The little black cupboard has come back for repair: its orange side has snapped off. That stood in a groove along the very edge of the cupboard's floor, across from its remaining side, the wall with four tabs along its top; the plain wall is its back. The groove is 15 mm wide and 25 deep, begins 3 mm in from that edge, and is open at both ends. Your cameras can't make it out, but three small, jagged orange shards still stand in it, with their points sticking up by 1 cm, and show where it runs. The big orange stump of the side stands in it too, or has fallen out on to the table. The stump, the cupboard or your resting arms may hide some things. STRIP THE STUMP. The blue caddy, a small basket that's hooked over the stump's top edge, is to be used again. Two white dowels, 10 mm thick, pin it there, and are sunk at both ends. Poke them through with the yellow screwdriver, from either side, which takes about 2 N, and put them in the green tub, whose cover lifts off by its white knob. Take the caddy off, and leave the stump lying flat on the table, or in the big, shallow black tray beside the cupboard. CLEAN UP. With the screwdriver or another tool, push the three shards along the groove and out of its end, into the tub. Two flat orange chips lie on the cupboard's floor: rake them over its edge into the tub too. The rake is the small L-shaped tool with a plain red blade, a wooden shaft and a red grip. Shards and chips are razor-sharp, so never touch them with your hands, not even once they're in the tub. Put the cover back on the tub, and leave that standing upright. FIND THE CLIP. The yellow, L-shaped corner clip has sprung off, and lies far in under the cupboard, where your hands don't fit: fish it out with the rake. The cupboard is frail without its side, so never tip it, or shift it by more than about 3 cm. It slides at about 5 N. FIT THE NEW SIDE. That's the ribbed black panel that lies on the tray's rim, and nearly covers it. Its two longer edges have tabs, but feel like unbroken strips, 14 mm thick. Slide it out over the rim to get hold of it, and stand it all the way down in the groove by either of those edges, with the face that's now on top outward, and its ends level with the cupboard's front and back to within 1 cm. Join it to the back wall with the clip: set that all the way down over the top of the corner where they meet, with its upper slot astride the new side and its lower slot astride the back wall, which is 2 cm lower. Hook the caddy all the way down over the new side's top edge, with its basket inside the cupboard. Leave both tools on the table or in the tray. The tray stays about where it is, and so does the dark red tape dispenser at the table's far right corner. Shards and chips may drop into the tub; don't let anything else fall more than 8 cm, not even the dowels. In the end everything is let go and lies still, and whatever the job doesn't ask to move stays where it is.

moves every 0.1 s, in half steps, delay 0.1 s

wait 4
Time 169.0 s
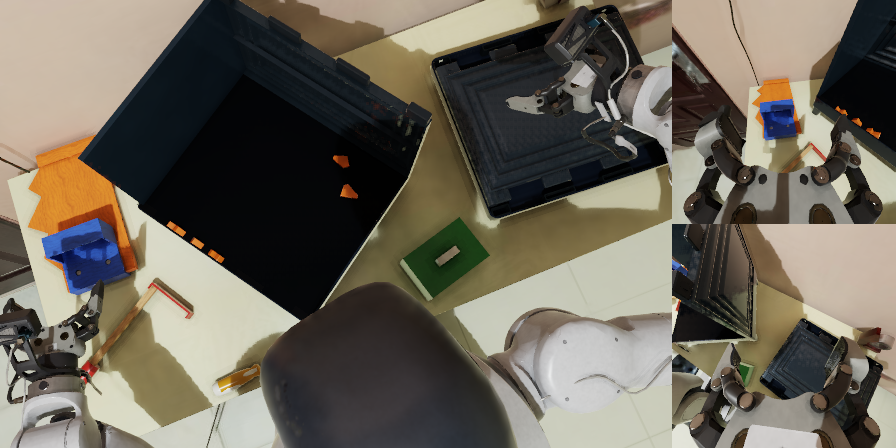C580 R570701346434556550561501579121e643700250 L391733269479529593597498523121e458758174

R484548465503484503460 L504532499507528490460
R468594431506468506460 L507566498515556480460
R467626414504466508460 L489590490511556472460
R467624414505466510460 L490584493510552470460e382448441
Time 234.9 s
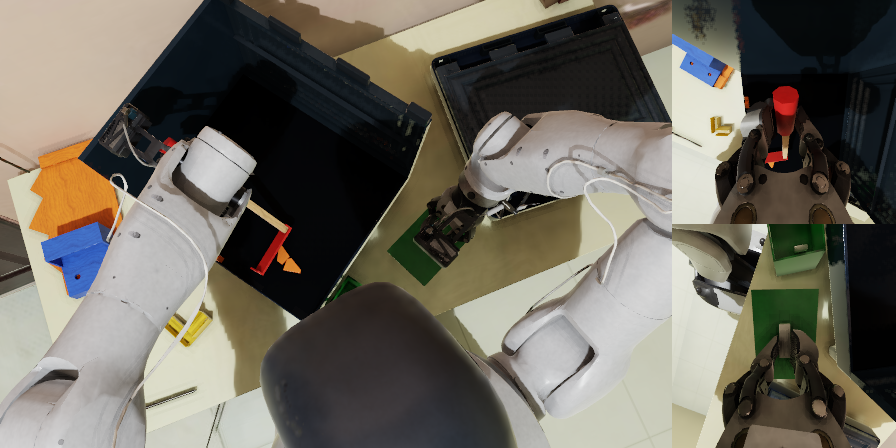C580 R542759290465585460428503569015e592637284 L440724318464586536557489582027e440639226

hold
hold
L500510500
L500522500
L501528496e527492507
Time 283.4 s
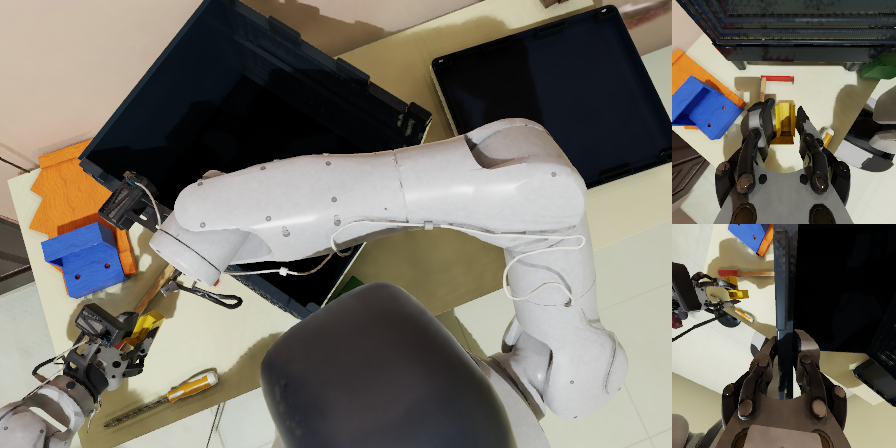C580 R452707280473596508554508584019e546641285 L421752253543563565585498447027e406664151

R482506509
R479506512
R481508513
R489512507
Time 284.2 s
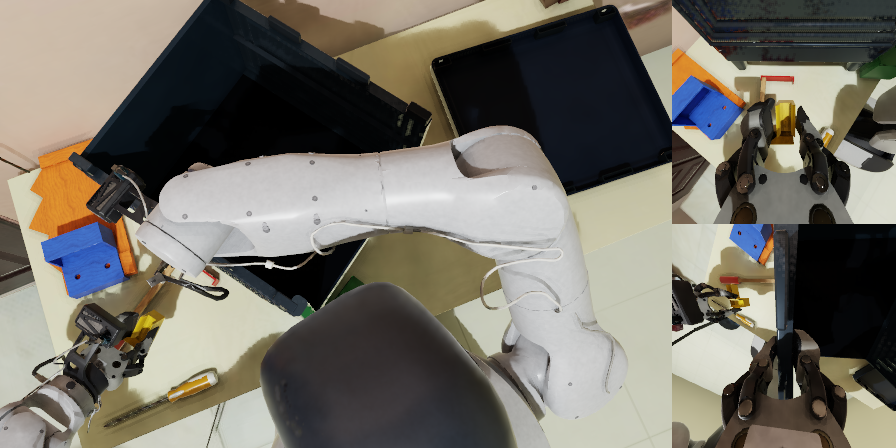C580 R447709283472596508554508584019e542641283 L421752253543563565585498447027e407663151

R503508497
R503508497
R503508497
R503508497
R503508497
R503508497498500499526 L496478505515508524490
R503508497498500499526 L492456512530518550490
R505506497499500497522 L494442513534522557490
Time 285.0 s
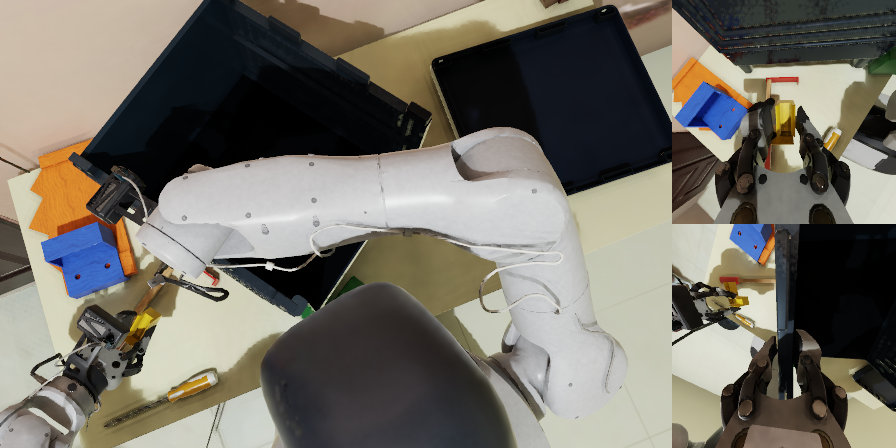C580 R447709283472596509554508584031e542641283 L420749255537562569582512444027e408661150

R504502501498500499505 L494444511534520557490
L494446511534520557490e536442499
Re499494491 L497446510535522555490e534446505
R481472513504500506500e493490481 L497448510532522557490
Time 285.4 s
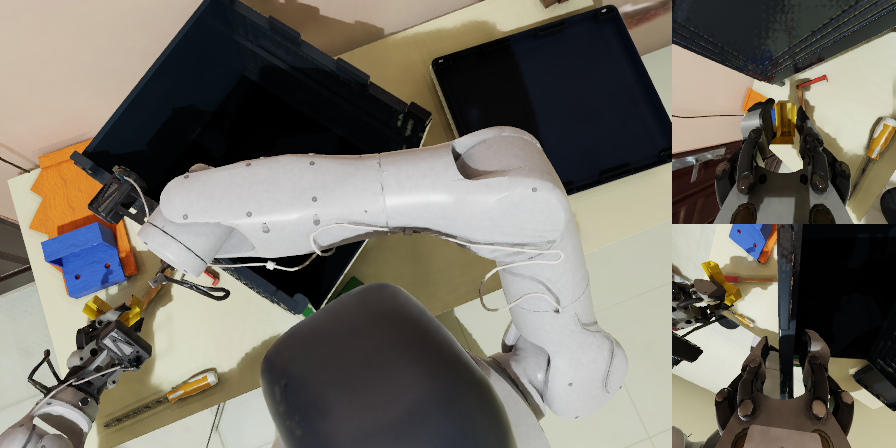C580 R447709283472596508554509584044e542641282 L418737258523555580558558443027e415650149

R459442529511502512500 L496450511532520557490
R447426533510502516500 L495448515534520557490
R450426530508500515500 L497448516535520555490
R458434514494508517500 L500448519535520555490e508480515
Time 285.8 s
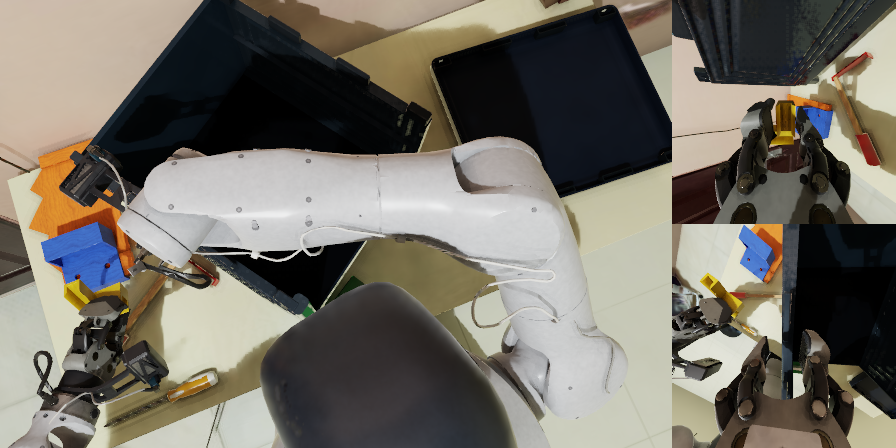C580 R440698289464592513553508584044e540639279 L416726262515541590518588456027e419645149

R465442499480516517500 L503448524535520555490e503480524
R469450484465520516500 L507454525532520557490
R472456476457522518500 L505452529532520557490
R475462473453524516500 L505448531534520557490
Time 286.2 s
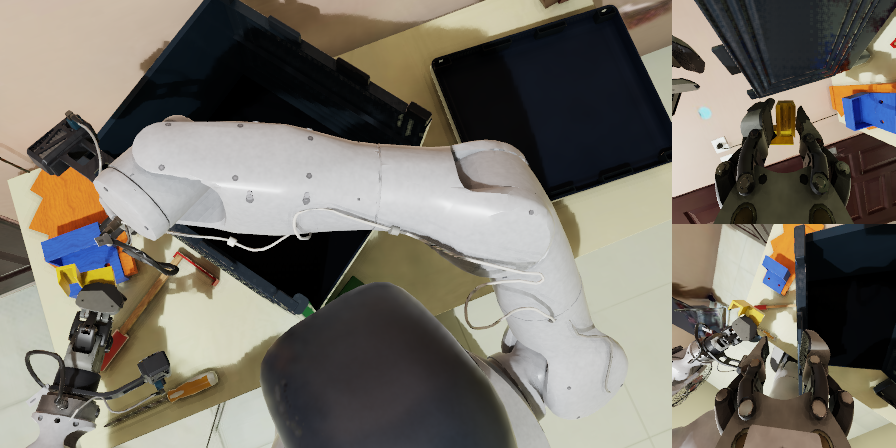C580 R432687288455589504560528575044e538641280 L416715267515523596474595481027e419643151

R478462476453524516500 L505446531535520555490
R478468476454524519500 L503450528532518550490
R478474476454524519500 L502452528531518548490
R485482476460518514500e516516528 L501460523527514540490
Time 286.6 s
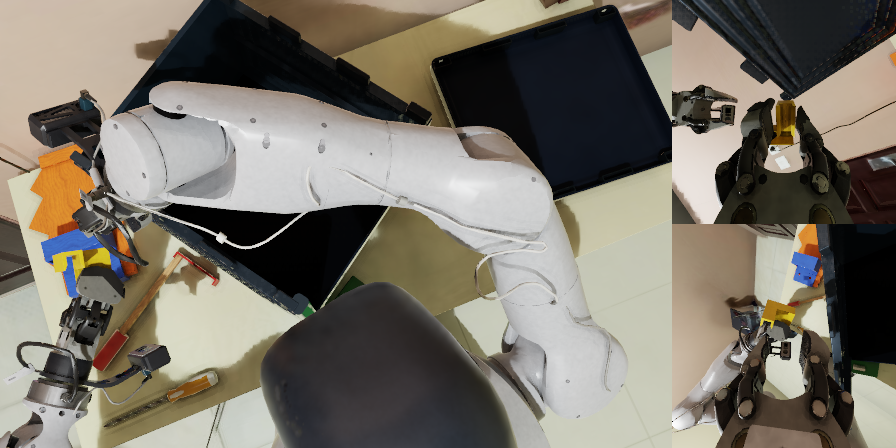C580 R427679283442580486566556550044e539645285 L418704273523508597439578509027e415647152

R486486479465514512500e515508518 L500466519521510532490
R492492491477512507500 L500478513514508521490
R497496495484508503500 L499484510510506514490
R500498494491504501500 L498492506506502506490
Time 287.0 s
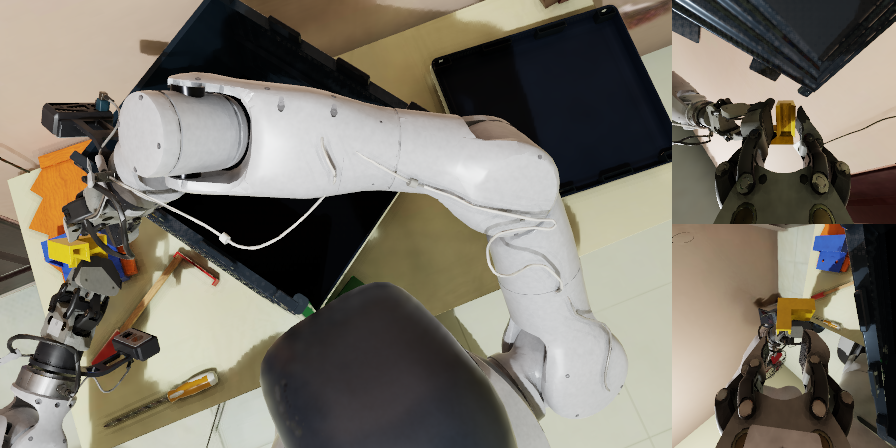C580 R424676279434571476565570528044e542647289 L418698276530500595425561524027e412653150

R501500496e504492495 L499496502
R503502497e504490493
hold
R501504496
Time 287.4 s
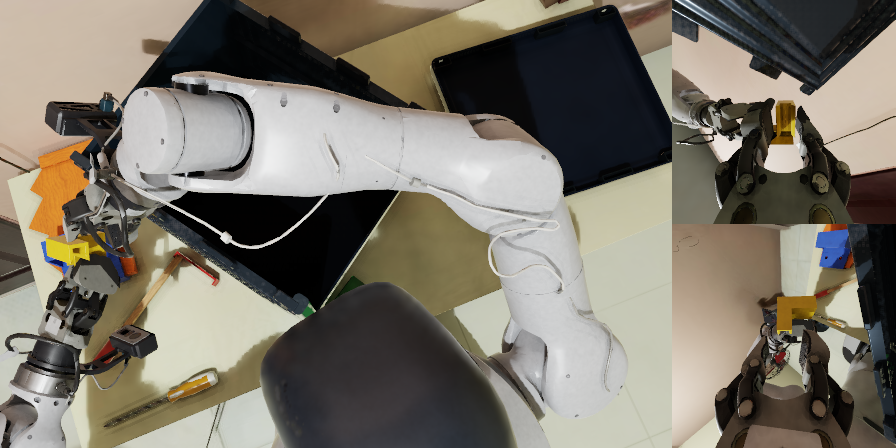C580 R424676279433570475565571527044e542647289 L418697277530499595424560525027e411654150

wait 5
R480516496
R461532492
R460538487
R468534488e471500478
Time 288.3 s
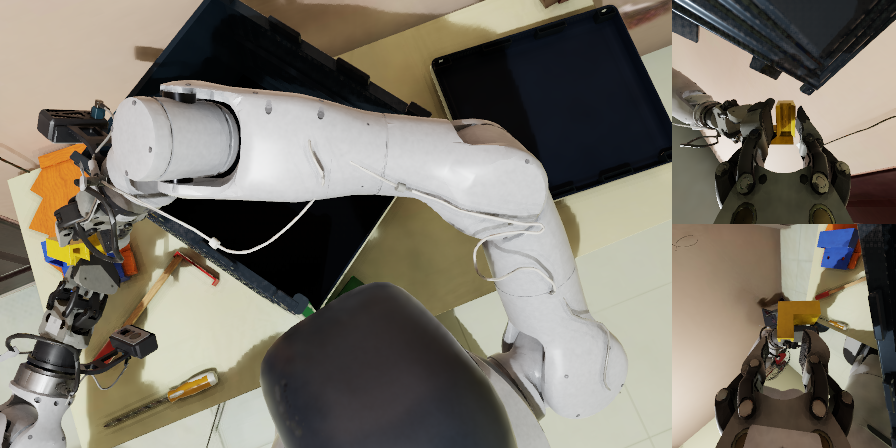C580 R419681277434570475565571527044e538648288 L418697277530499595424560525027e411654150

R479522493e482490477
R487516500
R494504500503500499460
R498500499502500501460
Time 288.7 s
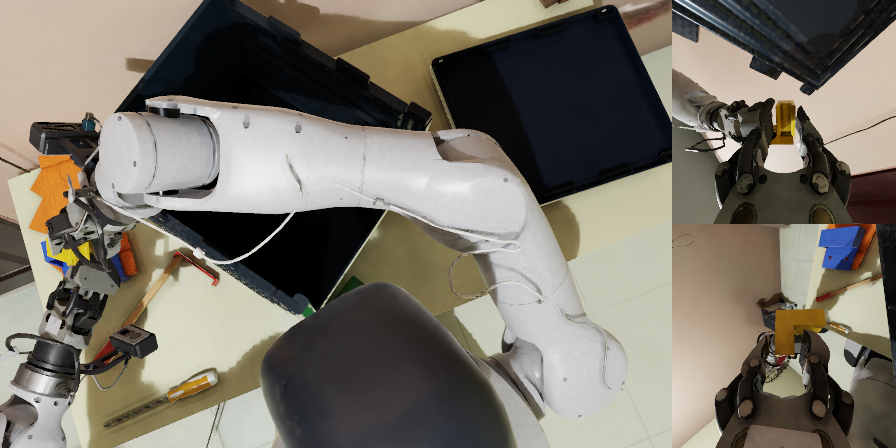C580 R416684276434571474565571527037e535648285 L418697277530499595424560525027e411654150

R499500502502500501469
R500498500500500500473
R502498501500500500473
R500498500500500500473
